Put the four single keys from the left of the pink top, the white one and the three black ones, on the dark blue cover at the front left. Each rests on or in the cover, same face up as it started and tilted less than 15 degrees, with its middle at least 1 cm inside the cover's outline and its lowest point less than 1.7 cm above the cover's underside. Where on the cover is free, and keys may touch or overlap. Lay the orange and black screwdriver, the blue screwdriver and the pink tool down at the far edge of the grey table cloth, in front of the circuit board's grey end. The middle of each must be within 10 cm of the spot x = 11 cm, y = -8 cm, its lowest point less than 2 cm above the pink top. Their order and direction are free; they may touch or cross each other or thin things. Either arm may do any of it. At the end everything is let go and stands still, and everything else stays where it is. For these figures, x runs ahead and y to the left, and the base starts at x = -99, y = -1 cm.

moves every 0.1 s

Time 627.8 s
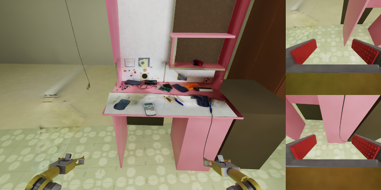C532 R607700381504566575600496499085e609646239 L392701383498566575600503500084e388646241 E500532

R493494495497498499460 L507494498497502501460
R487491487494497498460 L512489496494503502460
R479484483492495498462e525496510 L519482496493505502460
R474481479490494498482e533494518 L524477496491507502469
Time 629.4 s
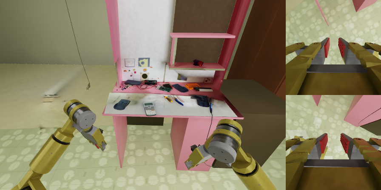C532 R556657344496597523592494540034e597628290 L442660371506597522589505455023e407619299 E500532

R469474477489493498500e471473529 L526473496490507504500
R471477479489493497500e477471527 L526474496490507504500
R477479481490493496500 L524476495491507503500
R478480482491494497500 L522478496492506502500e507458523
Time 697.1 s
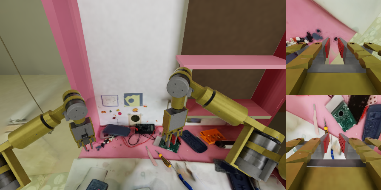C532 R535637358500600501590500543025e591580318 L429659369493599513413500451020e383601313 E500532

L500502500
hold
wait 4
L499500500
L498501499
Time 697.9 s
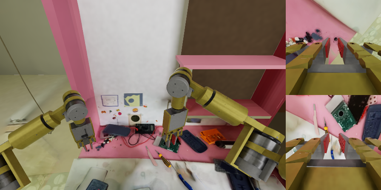C532 R535637358500600501590500543025e591580318 L429659369493599512413500451020e383601313 E500532

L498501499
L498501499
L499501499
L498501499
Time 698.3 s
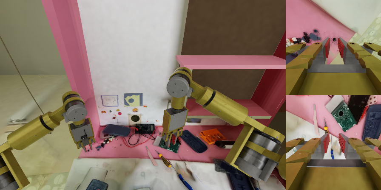C532 R535637358500600501590500543025e591580318 L428660369492599512413499451020e382602312 E500532

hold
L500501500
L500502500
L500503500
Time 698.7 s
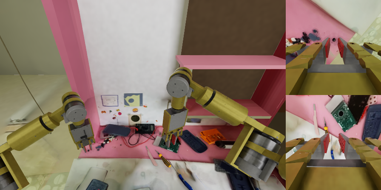C532 R535637358500600501590500543025e591580318 L428661369493599512413500451020e382602312 E500532

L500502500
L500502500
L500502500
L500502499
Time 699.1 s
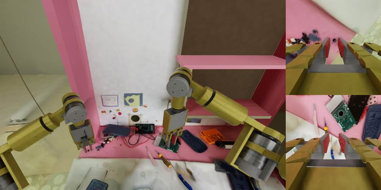C532 R535637358500600501590500543025e591580318 L428661369493599512413500451020e382602312 E500532

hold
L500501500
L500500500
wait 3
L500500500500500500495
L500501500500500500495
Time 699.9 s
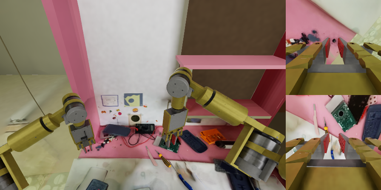C532 R535637358500600501590500543025e591580318 L428662369493599513413500451018e382603312 E500532

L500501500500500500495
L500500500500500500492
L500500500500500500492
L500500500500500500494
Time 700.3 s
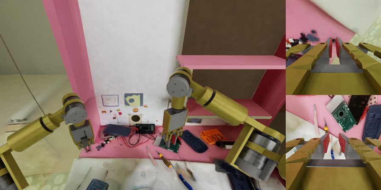C532 R535637358500600501590500543025e591580318 L428662369492599513413500451008e382602312 E500532

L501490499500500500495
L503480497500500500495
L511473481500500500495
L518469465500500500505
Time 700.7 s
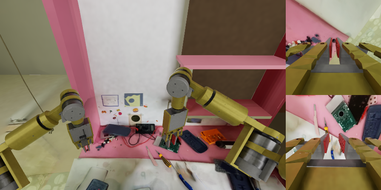C532 R535637358500600501590500543025e591580318 L430654362492599512414499450008e384601313 E500532

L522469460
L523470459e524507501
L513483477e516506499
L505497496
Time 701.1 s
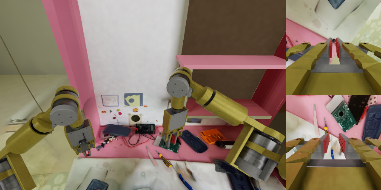C532 R535637358500600501590500543025e591580318 L437644349492599512413499451008e391603313 E500532

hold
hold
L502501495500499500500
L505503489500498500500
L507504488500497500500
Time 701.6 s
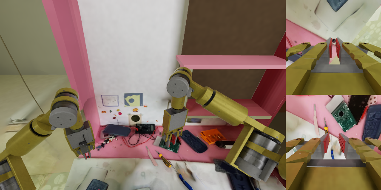C532 R535637358500600501590500543025e591580318 L438645347492599512414499448008e392604313 E500532

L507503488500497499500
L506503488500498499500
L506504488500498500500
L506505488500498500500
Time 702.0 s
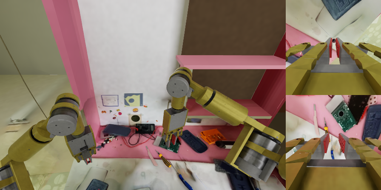C532 R535637358500600501590500543025e591580318 L440646342492599512417500445008e394607311 E500532

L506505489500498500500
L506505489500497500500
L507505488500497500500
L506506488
